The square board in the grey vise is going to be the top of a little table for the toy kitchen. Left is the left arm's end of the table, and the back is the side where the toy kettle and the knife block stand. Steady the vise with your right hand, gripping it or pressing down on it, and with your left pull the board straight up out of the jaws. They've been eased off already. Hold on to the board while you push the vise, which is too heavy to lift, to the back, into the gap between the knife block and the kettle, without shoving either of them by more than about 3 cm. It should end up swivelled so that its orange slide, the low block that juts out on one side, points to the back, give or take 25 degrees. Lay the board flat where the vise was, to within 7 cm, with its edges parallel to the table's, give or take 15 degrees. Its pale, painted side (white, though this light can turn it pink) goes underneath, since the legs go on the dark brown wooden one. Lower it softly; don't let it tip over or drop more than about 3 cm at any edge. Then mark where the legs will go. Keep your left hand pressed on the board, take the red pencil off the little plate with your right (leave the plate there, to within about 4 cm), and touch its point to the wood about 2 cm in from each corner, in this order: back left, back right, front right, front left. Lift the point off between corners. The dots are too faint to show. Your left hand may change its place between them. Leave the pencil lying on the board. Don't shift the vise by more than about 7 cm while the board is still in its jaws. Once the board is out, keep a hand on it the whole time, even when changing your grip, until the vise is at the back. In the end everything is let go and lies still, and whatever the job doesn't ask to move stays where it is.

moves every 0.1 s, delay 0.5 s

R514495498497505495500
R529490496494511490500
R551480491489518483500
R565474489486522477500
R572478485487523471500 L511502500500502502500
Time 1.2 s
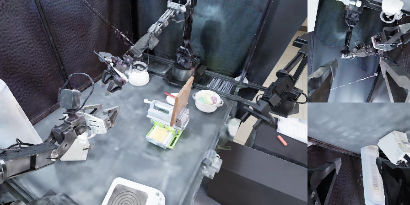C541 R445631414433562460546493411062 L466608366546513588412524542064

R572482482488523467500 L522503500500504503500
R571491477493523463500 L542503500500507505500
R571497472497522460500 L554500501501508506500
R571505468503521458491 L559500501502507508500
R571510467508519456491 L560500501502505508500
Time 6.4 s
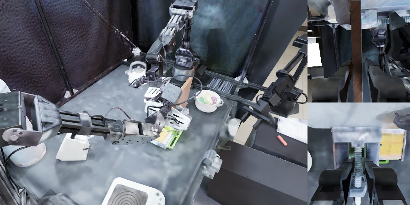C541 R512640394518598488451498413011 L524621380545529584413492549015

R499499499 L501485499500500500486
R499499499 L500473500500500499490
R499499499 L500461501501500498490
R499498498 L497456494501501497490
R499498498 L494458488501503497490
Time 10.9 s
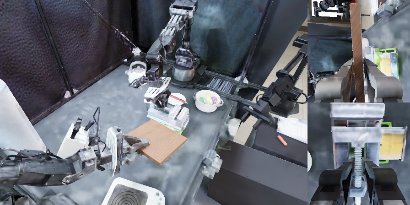C541 R512640394518598488451498413011 L498621337582523552484597482011

R458498528500531500490
R451498532501534501490
R449498534501535501490
R450497534501535501490
R453498534501533501490
R455498532501532500490 L502505509499498502490
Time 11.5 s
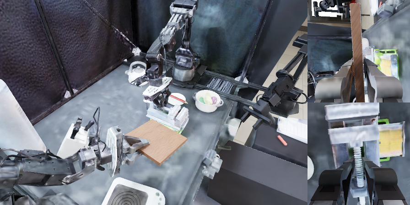C541 R511640394517597485440498420011 L498621337582523552484597482011

R457497531500532500490 L503510517498497503490
R456497531500533500490 L507515530496495505490
R455497531500534501490 L509515541495493505490
R455497530501533501490 L511517545494494505490
R455497530500533501490 L511519546494494505490
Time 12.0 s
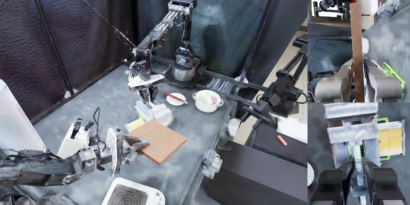C541 R497640402509597479412498452011 L498621337582523552484597482011

R455496528500533500490 L510519545495495504490
R454496527500533501490 L509518544495495503490
R452496526500533501490 L508516542496496502490
R451496525500533501490 L506514541497497501490
R452496524499531501490 L504513539497497501490
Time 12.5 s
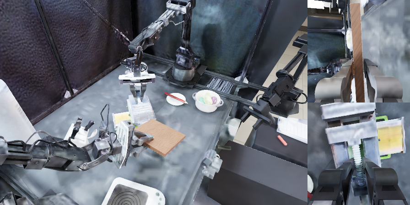C541 R483640409500597477400499494012 L501631350576535555477594473011

R453496525499529501490 L504511538498497500490
R460495523500524501490 L503507531498498500490
R466496522500521501490 L502504526
R474495519500514501490 L501499517
R481496517500510501490 L500495511
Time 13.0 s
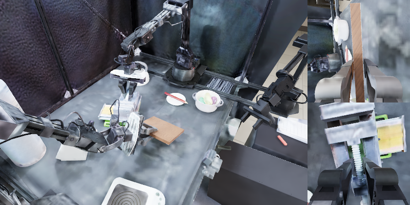C541 R470640414493598479406500534012 L504641367571543556473590465011

R484495516500508501490 L500493506
R485495516500507501490 L500491506
R485495515500507501490 L499492505
R485495515500507501490 L499492506
R485495516500507501490 L499492505
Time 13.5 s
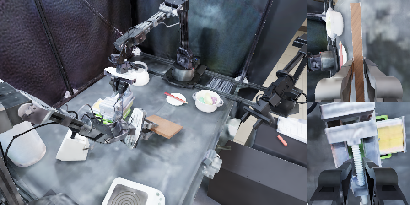C541 R461641417488597481416500554012 L505647377569547555471588462011

R485495516500507501490 L499494503
R485495516500507501490 L501494501
R485495516500507501490 L500496501
R485495516500507501490 L501496501
R485495516500507501490
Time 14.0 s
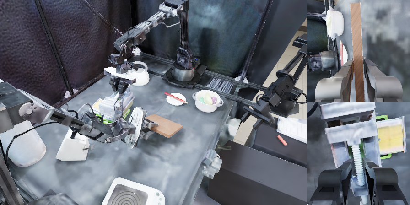C541 R461641417488598481416500554012 L505646378569546555472588462011

R485495516500507501490
R500500500500500500490
hold
hold
R499500501
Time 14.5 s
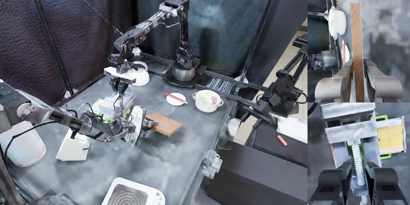C541 R461641417488598481416500554012 L505645378569545556473589462011

R499499502 L503506504
R499498501 L504511508
R499497501500501500519 L507518510
R498497502500501500519 L507523511
R499492502500501499530 L504522507
R500489505500501499518 L501518504499500501490
R504481504501500498509 L498511499498500502490
R505475503 L497506496497500502490
R511474504501498498500 L497508496496500503516
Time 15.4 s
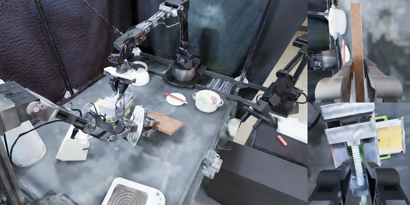C541 R461640416487597481416499554021 L507647381570544556474589462011

R515476506501497498500 L498510498495500503516
R527483509500490499500 L498511498493500505527
R537490511499482499500 L498511499491500506517
R547497513499478498500 L496511497491501507522
R551502515500478498500 L495508495492501507515
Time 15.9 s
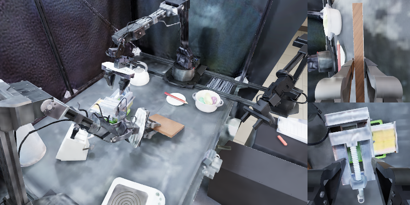C541 R459634416487597481416499554045 L508651382569546556473588461011

R551504515499478499500 L492509490492501507518
R550505515499477499500 L490510486491501507512
R547508514499478499500 L489508484493501506507
R545511514500478498500 L487507482495501506500
R545516513500478498500 L485506479497501505500
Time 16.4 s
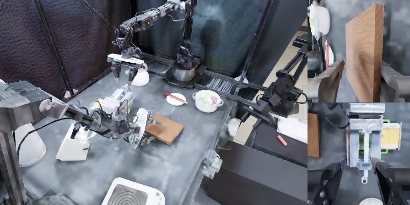C541 R470625421489597477407497536045 L507655381566557549468580450047

R544519514501478497500 L485504478498501503500
R542523512501479496500 L488502484507508505500
R540526513501479496500 L493502489516515508500
R539528512501479495500 L496502493522518510500
R537528512502479495500 L497503494523517511500
